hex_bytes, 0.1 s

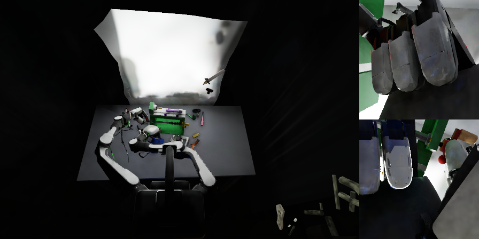R -165 1250 574, -23 94 26, -58 8 -81, 90, tips 34 134 70, 39 16 79, 26 76 4, 40 74 -8, 53 73 -26. L -214 1235 708, 97 22 -12, 5 29 96, 20, tips 37 -96 69, 36 -50 71, 20 -73 12, 33 -72 -2, 47 -71 -16. Camera 1301, 2 86 51, 100 -2 0

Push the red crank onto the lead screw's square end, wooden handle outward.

8008008008008008000548008008008008008008008008008008008008008008007F87FA8097ED80586EFFF800800800800800800800800800800800800800800800
